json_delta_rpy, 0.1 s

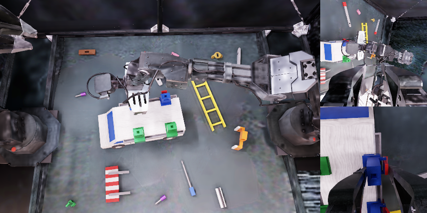R 79 93 139, -1 24 -97, 99 12 2, 30. L 69 250 475, 26 -71 -66, 16 -64 75, 27. Camera -188 29 822, 34 -2 -94, -3 -100 1

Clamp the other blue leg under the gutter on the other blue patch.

{"right": {"position": {"x": -0.8, "y": -0.1, "z": -2.4}, "grip": 0.00}}
